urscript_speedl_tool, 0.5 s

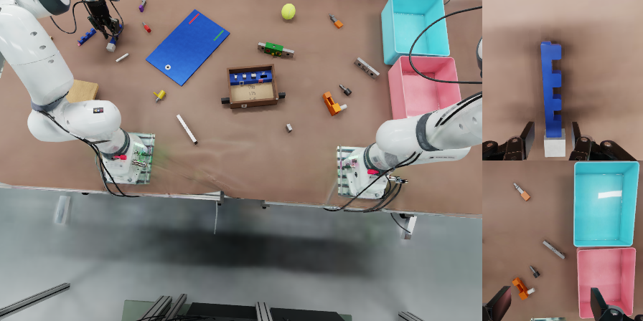R 637 541 739, 0 100 -4, 100 -1 -9, 85. L -623 1002 832, -5 95 -30, 98 -1 -21, 44. Camera 1035, 0 98 22, 100 0 0

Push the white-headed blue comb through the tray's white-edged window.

speedl(in_tool([0.000, 0.000, 0.000, 0.00, 0.00, 0.00]), a=5) # right
rq_move(0) # right
speedl(in_tool([-0.001, 0.001, 0.022, 0.00, 0.00, 0.00]), a=5) # left
rq_move(123) # left
